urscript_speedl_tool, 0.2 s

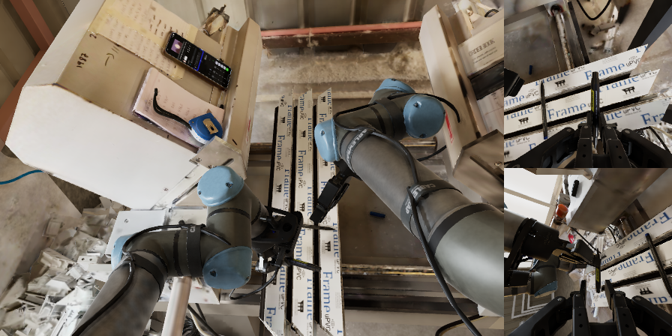R 45 765 467, -60 57 -56, 25 80 54, 32. L -32 836 408, 32 95 -1, -38 12 -92, 13. Camera 1060, -10 78 62, 99 13 0

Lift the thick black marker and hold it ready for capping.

speedl(in_tool([-0.003, -0.002, 0.030, -0.02, 0.00, 0.03]), a=5) # right
rq_move(161) # right
speedl(in_tool([-0.002, -0.038, -0.045, 0.25, 0.09, -0.13]), a=5) # left
rq_move(255) # left
